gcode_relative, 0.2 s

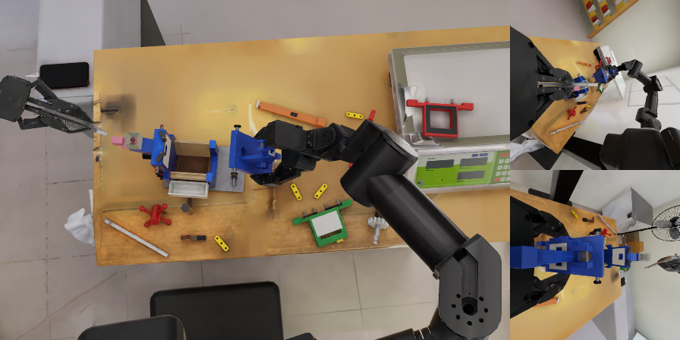R 443 -198 133, 9 66 -74, 99 -12 1, 80. L 508 140 258, -25 -83 -49, -87 42 -26, 8. Camera 206 -187 1113, 21 -1 -98, -6 -100 0

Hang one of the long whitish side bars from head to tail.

T1 G91 G1 X-4.3 Y19.9 Z7.4 A8.1 B-0.9 C-0.4 S38.6
T2 G91 G1 X13.0 Y-14.4 Z10.6 A-6.7 B4.2 C2.4 S0.0
